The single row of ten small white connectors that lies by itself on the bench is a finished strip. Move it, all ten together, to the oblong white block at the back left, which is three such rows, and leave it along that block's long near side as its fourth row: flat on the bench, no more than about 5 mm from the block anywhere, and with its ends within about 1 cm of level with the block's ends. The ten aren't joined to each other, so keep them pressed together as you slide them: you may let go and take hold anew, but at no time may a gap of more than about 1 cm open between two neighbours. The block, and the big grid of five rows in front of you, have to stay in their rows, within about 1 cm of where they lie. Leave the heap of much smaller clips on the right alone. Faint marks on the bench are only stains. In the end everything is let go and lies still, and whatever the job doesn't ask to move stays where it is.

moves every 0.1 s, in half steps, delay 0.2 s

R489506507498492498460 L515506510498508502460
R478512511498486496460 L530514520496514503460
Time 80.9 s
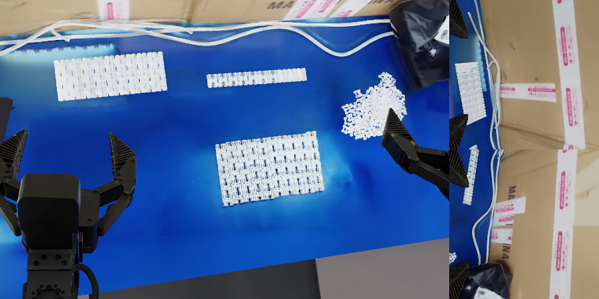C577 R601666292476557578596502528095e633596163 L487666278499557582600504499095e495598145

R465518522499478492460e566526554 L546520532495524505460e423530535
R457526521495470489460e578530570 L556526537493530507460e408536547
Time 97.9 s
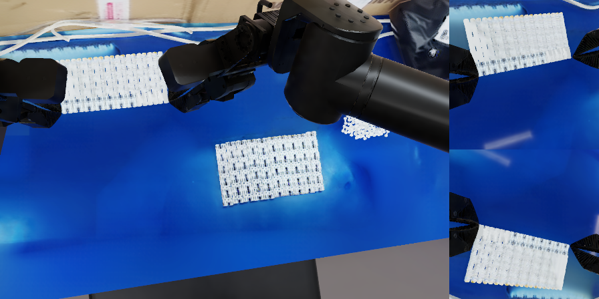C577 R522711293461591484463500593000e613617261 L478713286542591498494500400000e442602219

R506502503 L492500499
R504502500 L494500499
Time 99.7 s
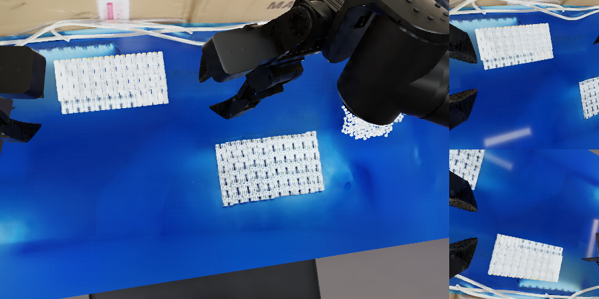C577 R537691292461591485463500593052e632613262 L473689282541591498495500400051e430586211

R516490498 L499490490
R515492496 L499492492
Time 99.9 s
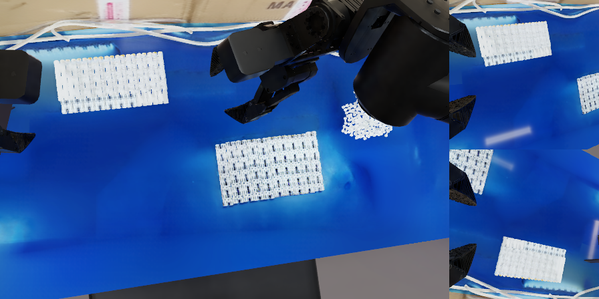C577 R538690292462591485463500593056e634612262 L473688281542591498495500400056e430584210

R512492497 L501492492
R512494497 L501490494
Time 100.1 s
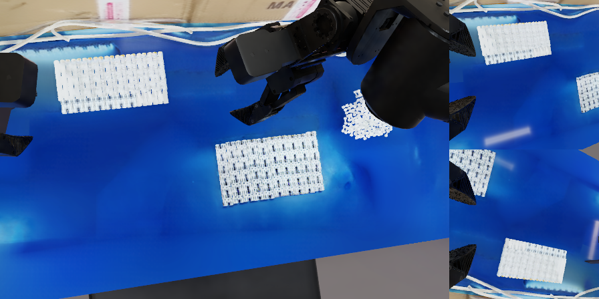C577 R540689292461591485463500593057e635612261 L473688280542591498495500400056e429583210

R512494499 L501490492
R510496499 L500494496
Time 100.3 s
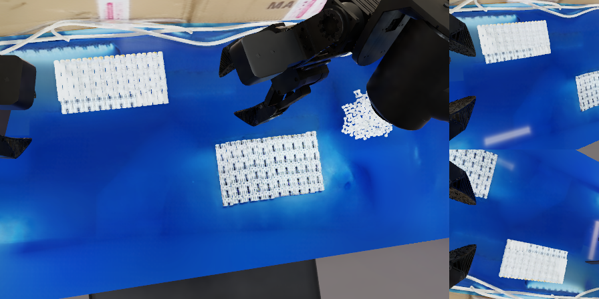C577 R541688291461591485463500593057e637612261 L473687279542591498495500400056e428582209

R504498498
hold
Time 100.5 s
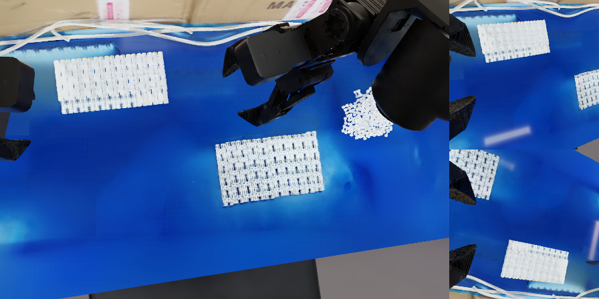C577 R542688291462591485463500593057e638611261 L472686279542591498495500400056e428581209

hold
hold
